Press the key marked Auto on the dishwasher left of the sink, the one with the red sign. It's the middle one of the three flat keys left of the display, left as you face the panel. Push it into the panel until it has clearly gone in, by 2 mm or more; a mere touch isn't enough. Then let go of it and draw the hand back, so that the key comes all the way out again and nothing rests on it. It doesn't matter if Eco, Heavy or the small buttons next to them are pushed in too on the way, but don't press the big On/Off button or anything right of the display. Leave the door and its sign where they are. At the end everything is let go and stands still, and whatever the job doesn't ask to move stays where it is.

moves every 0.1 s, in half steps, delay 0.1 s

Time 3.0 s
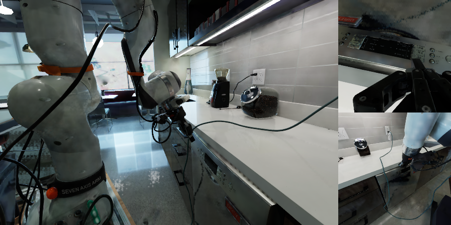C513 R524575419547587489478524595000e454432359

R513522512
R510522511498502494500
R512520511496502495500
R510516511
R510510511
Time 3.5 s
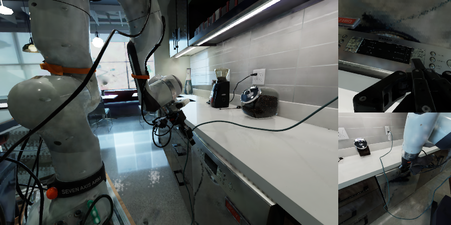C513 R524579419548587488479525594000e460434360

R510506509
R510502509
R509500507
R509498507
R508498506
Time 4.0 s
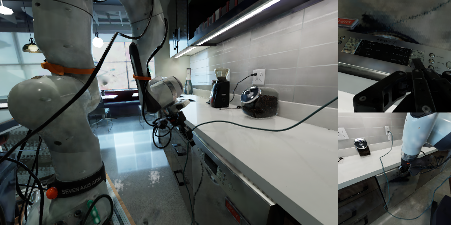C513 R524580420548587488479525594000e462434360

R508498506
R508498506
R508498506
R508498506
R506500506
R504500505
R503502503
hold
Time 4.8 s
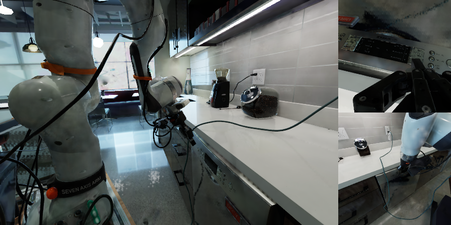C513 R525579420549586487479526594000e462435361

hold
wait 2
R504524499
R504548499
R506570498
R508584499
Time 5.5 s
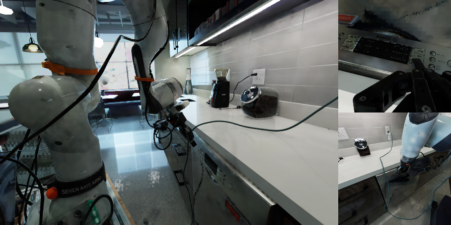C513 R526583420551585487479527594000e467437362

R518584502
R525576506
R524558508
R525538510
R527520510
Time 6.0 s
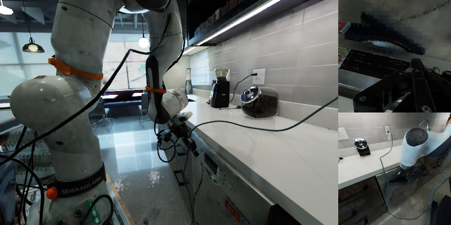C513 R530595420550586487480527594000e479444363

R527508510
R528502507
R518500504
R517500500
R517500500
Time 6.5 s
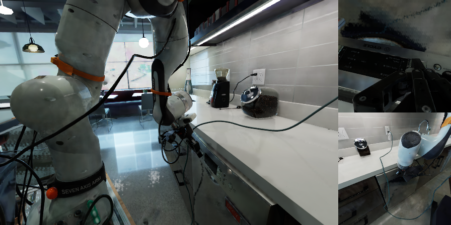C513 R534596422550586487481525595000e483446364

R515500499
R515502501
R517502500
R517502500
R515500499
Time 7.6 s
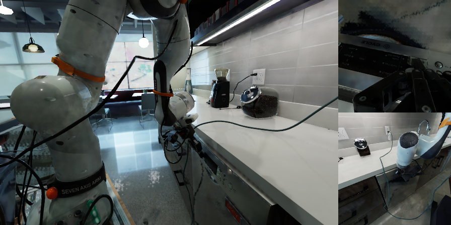C513 R536597422550586487480526594000e484447364

R515496499
R515496499
R492492494
R469490492
R442472485501502502540
R412454480501502502540
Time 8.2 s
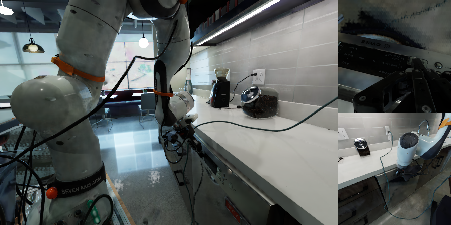C513 R535597422549586487479527594003e482446364

R400426476502502499540
R398402475502502499540
R413394471501500497540
R429394468501500496540
R450422467501500496540
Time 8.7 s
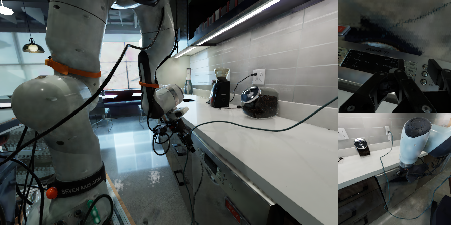C513 R522585423548587487480526595049e469438363

R465450468499500498539
R473476471500498500530
R475492477501500502521
R476498481501500504512
R477500483
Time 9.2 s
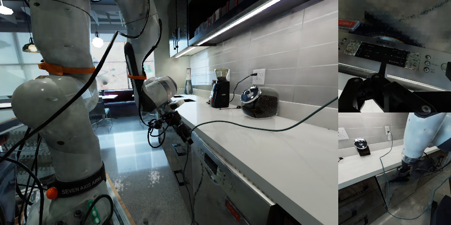C513 R520579421551585486480527594088e458434362

R478498485
R478498485
R478498485
R478498485
R478498485
R482496485
R491494486
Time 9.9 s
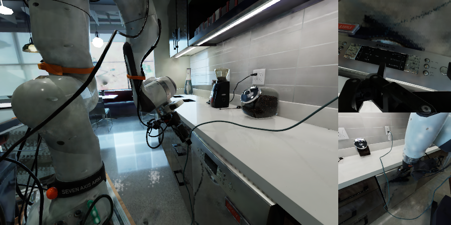C513 R518580420549586487480526595088e457433362

R497494491
R501498496
hold
hold
R499502504
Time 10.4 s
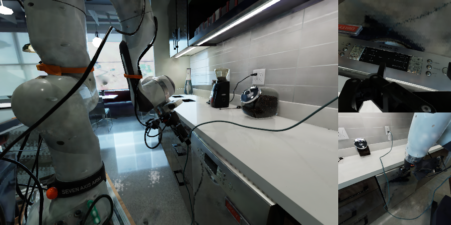C513 R517579418550586487480526594088e454432361

R499502504
R501502504
R501502504
R501502504
R501502504
R501502504
R501502504
R501502504
R501502504
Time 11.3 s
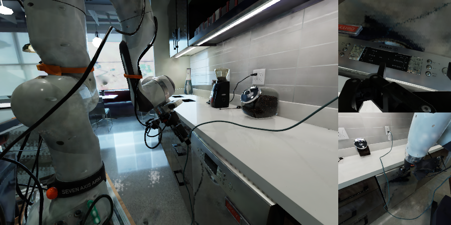C513 R517579418550586487480526594088e454432361

R501502504
R501502504
R501502504
R501502504
R501504504
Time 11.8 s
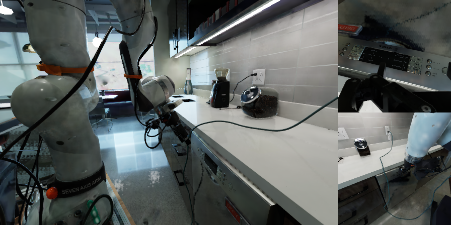C513 R517579418550586487480526594088e454432361

R501504502
R499504503
R498504501
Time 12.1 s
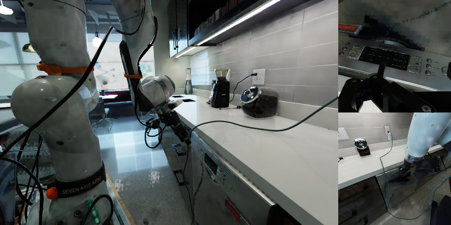C513 R517578418550586487480526595088e454432361

done
